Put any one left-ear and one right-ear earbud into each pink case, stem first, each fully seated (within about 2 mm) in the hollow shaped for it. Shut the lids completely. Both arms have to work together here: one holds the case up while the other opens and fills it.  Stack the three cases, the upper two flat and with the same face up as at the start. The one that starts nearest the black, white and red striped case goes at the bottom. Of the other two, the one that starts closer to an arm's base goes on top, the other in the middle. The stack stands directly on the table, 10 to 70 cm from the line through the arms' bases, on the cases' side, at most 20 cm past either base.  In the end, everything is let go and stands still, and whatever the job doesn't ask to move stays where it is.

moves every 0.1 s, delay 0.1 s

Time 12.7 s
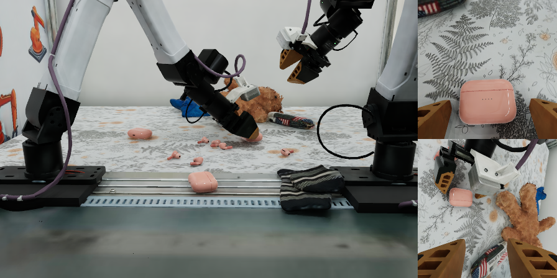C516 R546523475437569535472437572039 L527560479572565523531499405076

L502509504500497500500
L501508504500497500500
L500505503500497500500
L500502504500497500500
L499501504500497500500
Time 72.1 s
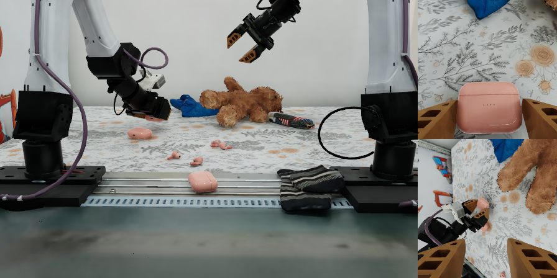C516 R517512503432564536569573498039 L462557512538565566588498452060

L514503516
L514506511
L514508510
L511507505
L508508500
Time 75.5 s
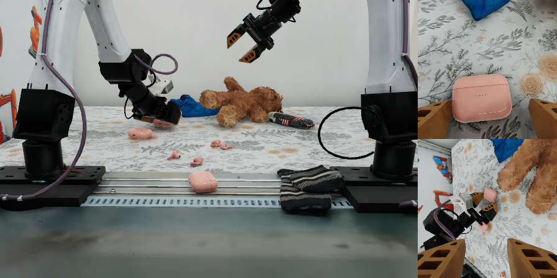C516 R517512503432564536568573499039 L466556514538566565588497452075

L481484466
L481497463499503501500
L483493465502505500500
L486486470504505500500
L487481471506505499500
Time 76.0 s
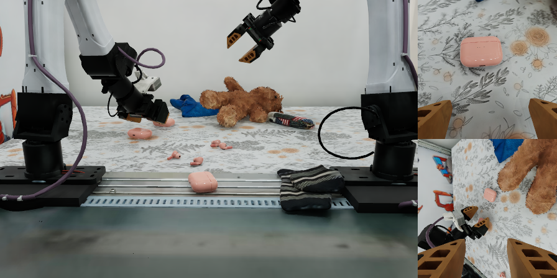C516 R517512503432564536568573499039 L457558498536569562588496454075

L489480474507506499500
L489483473506506499500
L493484483506505499500
L496487486505505499500
L497490487505505500500
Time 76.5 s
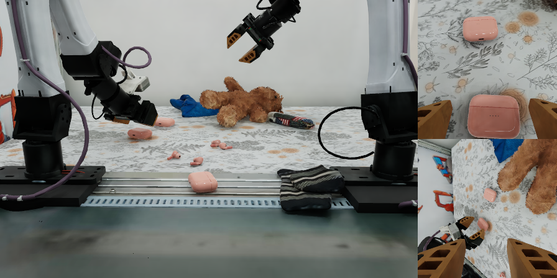C516 R517512503432564536568573499039 L453556488537568564588497452075

L496491486504505500500
L496489489505505499500
L497488493505505499500
L498490493505505499500
L499490493505505499500
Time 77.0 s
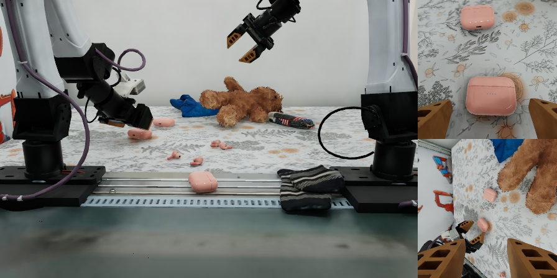C516 R517512503432564536568573499039 L451558483538568563587497451075

L499490493505504499500
L499488495505504499500
L500486499506504499500
L501486501505504499500
L502488501505504499500
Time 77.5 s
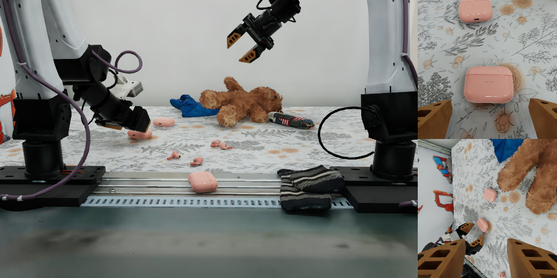C516 R517512503432564536568573499039 L450558481538568563587498450075

L502488501505504499500
L502488501504503499500
L502488501505503499500
L501489501504503499500
L501495500
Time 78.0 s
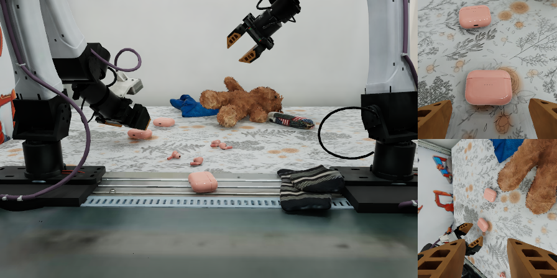C516 R517512503432564536568573499039 L450555481540565565586499448075

hold
L501501499
hold
hold
hold
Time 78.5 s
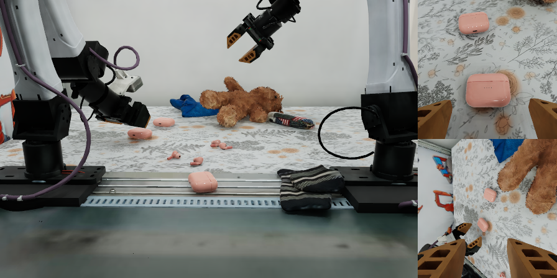C516 R517512503432564536568573499039 L451554481541564565585499447075

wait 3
L502507504
L505511509
L506514512
L506510515
L507501518504499499500
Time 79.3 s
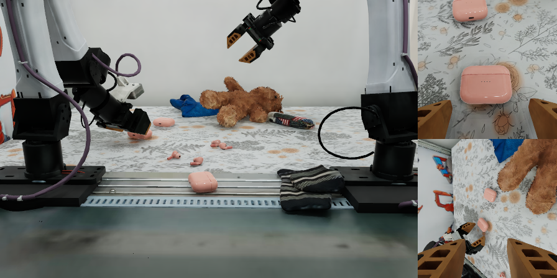C516 R517512503432564536568573499039 L451561480541568560584497446075

L506497520506499499500
L505494519506499499500
L504495519506498499500
L504496518505498499500
L505499518505498499500
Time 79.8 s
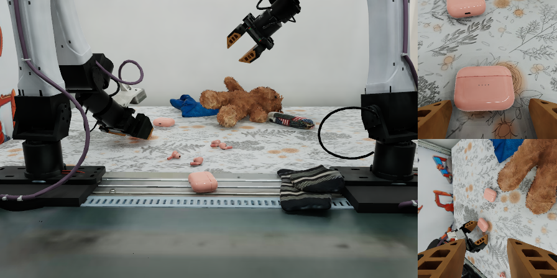C516 R517512503432564536568573499039 L452563482542568561584498445075

L504498517504498499500
L503496516504498499500
L502496513503498499500
L502496512503498499500
L502496511502498499500
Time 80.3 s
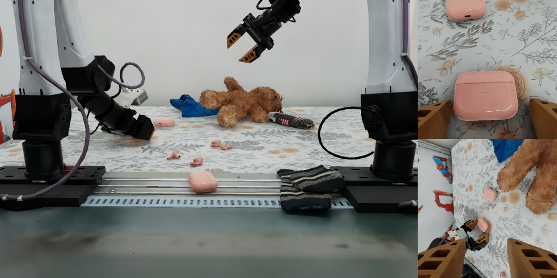C516 R517512503432564536568573499039 L453563484542566562584498445075

L502496511502498499500
L502496509502498499500
L501497506
L499498504
L498499503
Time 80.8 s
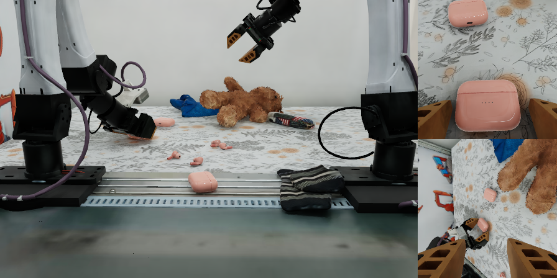C516 R517512503432564536568573499039 L453563486542565563584498446075

L499500502
hold
hold
hold
hold
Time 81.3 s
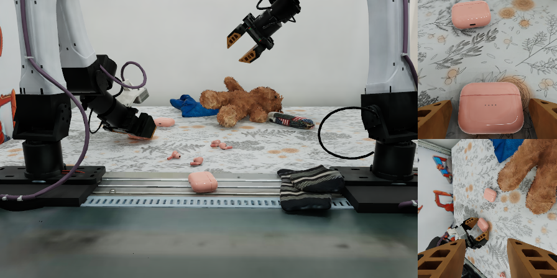C516 R517512503432564536568573499039 L453562486541565564585499447075

L500500499500500500493
L500500499500500500493
L500500499500500500486
L500500499500500500486
L500500499500500500486
L500500499500500500486
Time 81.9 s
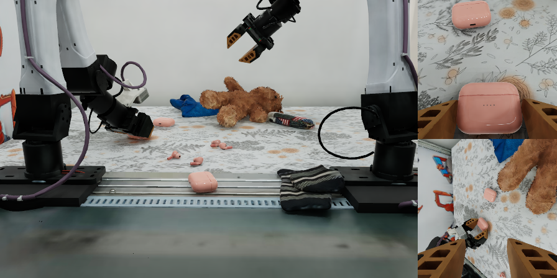C516 R517512503432564536568573499039 L453562486541565564585499447060

L500500499500500500493
L500500499500500500493
R493507491495495500500 L508491494498497493493
R486513482490490501500 L517482488496493486490
R484517477487487501500 L527477481495491482490
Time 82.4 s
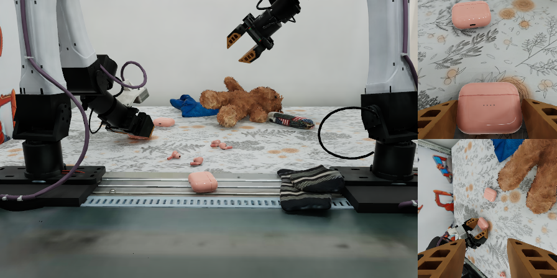C516 R516514502431565531568573497039 L457559486544562565586493449060

R482519473485485500500 L531476475494490480490
R483515472487485500500 L526485474491490482490
R483514471487485500500 L523489474490489483490
R484515469487484501500 L523489474490488483490
R484515471487485500500 L522489475490488484490
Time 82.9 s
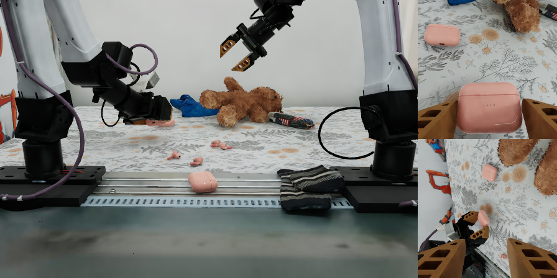C516 R511519496427568512568573497039 L470551478552555565585473455060

R483518468485484500500 L522487477490487484490
R482519466484483500500 L521486479490485483490
R484517467486485501500 L516489482491486486490
R484519464485484501500 L514487485491486485490
R485518464485485501500 L511486489492485486490
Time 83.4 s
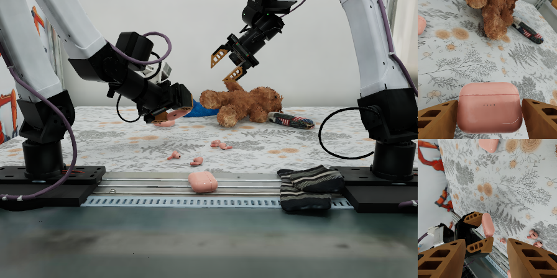C516 R505526488427568491568573497039 L483545469557550565581452466060

R485516466486485501500 L512484491493486486490
R490511471488489500500 L508485496496489489490
R492508473489490500500 L506484501497489490490
R493506475490491500500 L506483502498490491490
R493506476490491501500 L509482500499492491490
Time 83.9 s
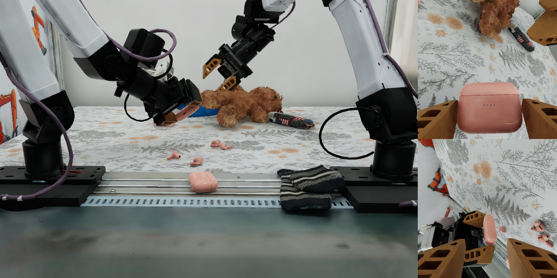C516 R500530482428566476568573498039 L488543464556548567577440478060

R493508476490492500500 L508484500500493492490
R495507477490493500500 L506486501500493493490
R495505478491493500500 L505486502500494494490
R495503479491494500500 L506485503501494494490
R495504479491494500500 L507485503501494494490
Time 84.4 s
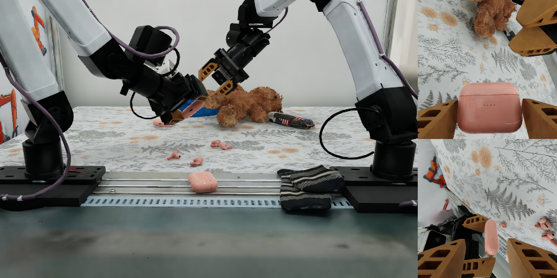C516 R498533479430564468568574499039 L492541462556546569573434484060

R496504480492494500500 L505487503501495495490
R498503483492495500500 L503489504501496496490
R499501485493496499500 L501491505501497498490
R500500486494497499500 L501492505502497498490
R500500486494498499500 L501492505502498499490
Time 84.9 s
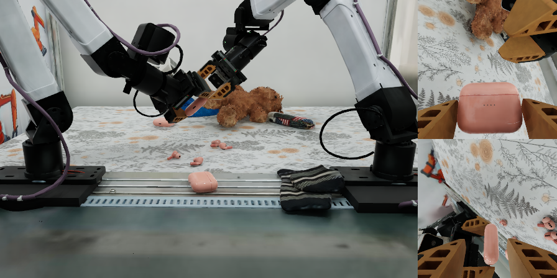C516 R497534477431563465568574499039 L493540462556544570571431486060

R500501486494498499500 L501492505
R500501487494498499500 L501493504
R501501490495498499500 L500496503
R502502494497499500500
R502502498
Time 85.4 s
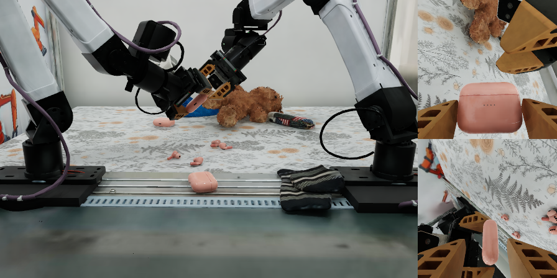C516 R497534474432562460568573497039 L493538463556543571571431486060

hold
hold
hold
R498504495499501499500
R496506491
R494507489
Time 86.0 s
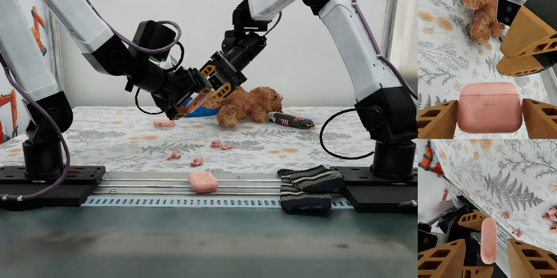C516 R497536472433561458569573496039 L493538463555543571571431486060

R492502492
R491497496503502502500
R491493499504503502500
R492490499505503502500
R492490497505503501500
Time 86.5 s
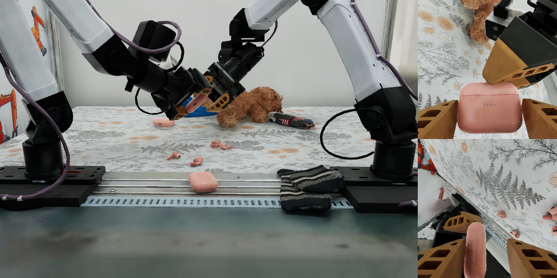C516 R495540468433560456569572493039 L493538463555543571571431486060

R494490497505502501500
R495489499504502501500
R496488502505502501500
R498487503505502501500
R498487503505502501500
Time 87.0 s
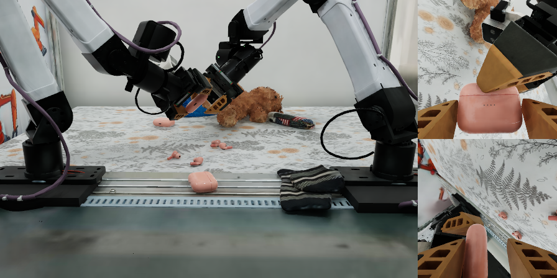C516 R494541466433560456569572492039 L493538463556543571571431486060

R498487503505502501500
R498488504505502501500
R498492503504501501500
R500499503
R501503501
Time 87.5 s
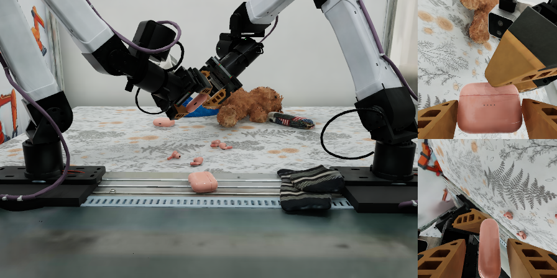C516 R493537467431560460568574495039 L493538463556543571571431486060

R501504500
R501503500
R500502500
R500502500
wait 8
R500502500500500500493
R500502500500500500493
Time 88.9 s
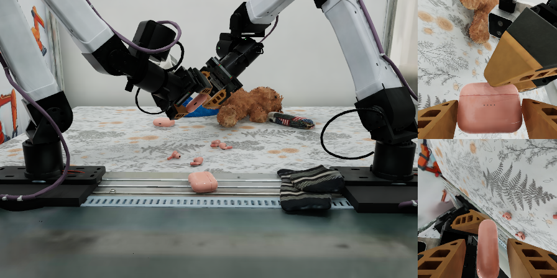C516 R494537467432561460568573495034 L493538463556543571571431486060

R500502500500500500486
R500502500500500499486
R500502500500500499486
R500500499499500500492
R499500499499500500494
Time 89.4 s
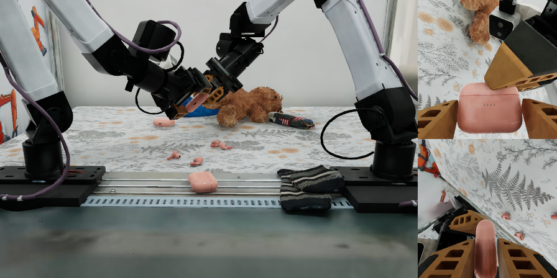C516 R494537467432562461569572495019 L493538463555542572571431486060

R499500499499500500494
R499500499499500500494
R500500501494505502504 L501501498503497499490
R502501503489510503500 L501501498506494498490
R502501502486512503500 L501501499508492498490
R503498503486513502500 L502498500508492497490
R502495504487513502500 L501495501509492496490
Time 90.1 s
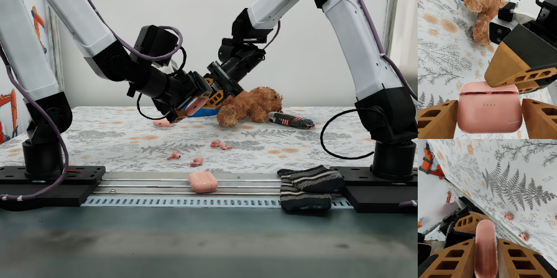C516 R494540467427556460566573483019 L493540462551540576572432487060

R503494504488513501500 L501494501509493496490
R504493504489513501500 L502493501510493496490
R504491504490513501500 L503491501510493495490
R504491504490513501500 L502491501510493495490
R503491504490512501500 L501491501510492495490
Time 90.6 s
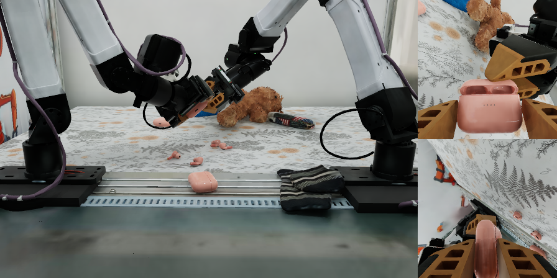C516 R494541467420547463560571462019 L493541462545532583572432487060

R502491505490512501500 L501490501510492496490
R502490505490512502500 L500490502511492496490
R502490504490512502500 L500490502511492496490
R502491504491512502500 L500490501511492496490
R501491504488514502500 L499490501512490496490
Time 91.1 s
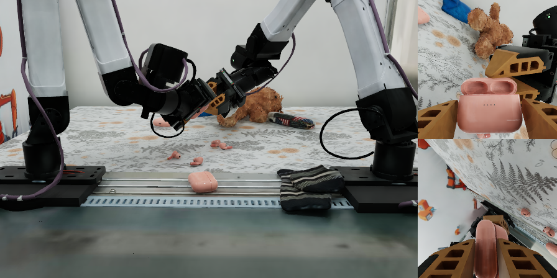C516 R495541468415542467553566447019 L494542462539524589572432486060

R501491504486516503500 L499490501513489495490
R501491504489513502500 L499490502511491496490
R500489505493509502500 L499488503508493496490
R499487505497505501518 L498486504506495497490
R501489503498503501518 L500489502504496498490
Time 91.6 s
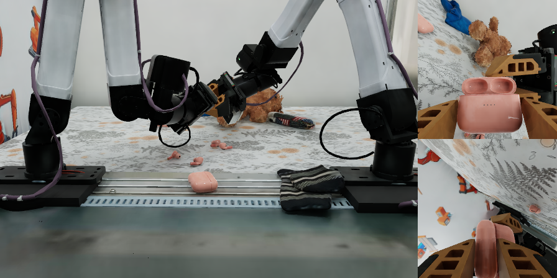C516 R495541468411536473544559433025 L494541462533515593572432485060

R502491502500502500512 L501492501503498498490
R502491503 L501497501
R501490503503501501500
R501492503
R501495502 L501503499
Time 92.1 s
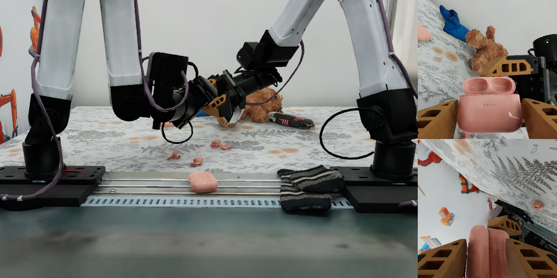C516 R495539468410536474544559432037 L494538463531511594570430485060

R501499502 L501504499
L501503499
L500503500
L500502500
hold
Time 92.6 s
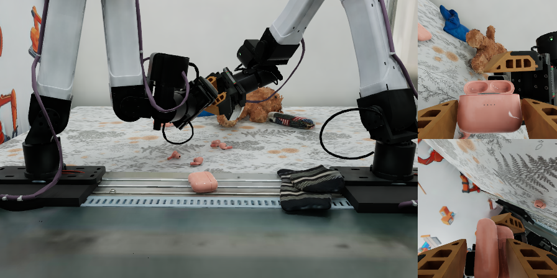C516 R495539468410536474544559432037 L494539462531511594571431485060

hold
hold
hold
hold
hold
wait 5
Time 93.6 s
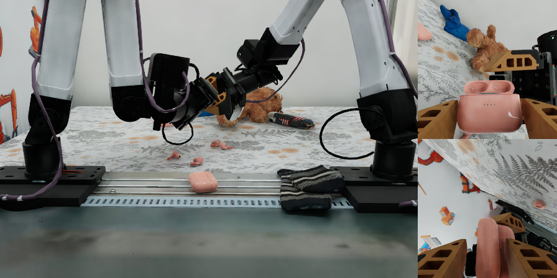C516 R495539468410536474543559432037 L494539462531512594571432485060

hold
R504500503
R508501505
R518501511
R527502517
R531501519497499493500 L509496488501500499490
R530504515496497487500 L518493476501500498490
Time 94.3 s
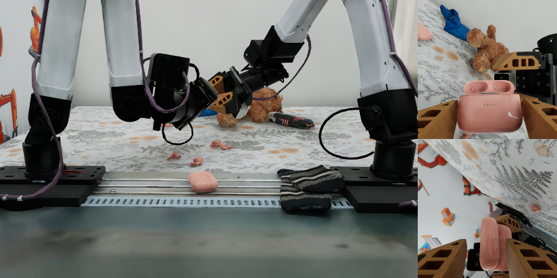C516 R502538474410538478542562434037 L495539462532512594571432485060

R522508503494496487500 L517493477
R514514491491495482500 L514492476502497497490
R508517484489496478500 L510493476502494497490
R505514487490497481500 L507494480502494498490
R501512485490497480500 L510495478501494498490
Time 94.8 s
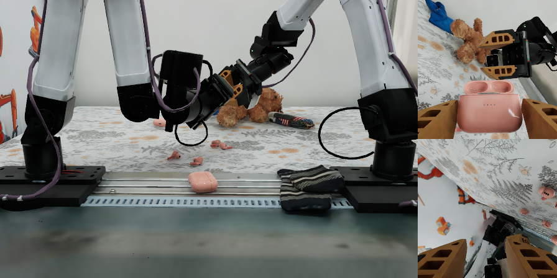C516 R507537477418553477554555436037 L505535450537508592567429479060

R498512483490497477500 L509495479502493499490
R493512481490496474500 L514495474502494499490
R491513478489496472500 L516496473502495499490
R490516473488495471500 L513496480503494500490
R490519469488495470500 L512497486503494501490
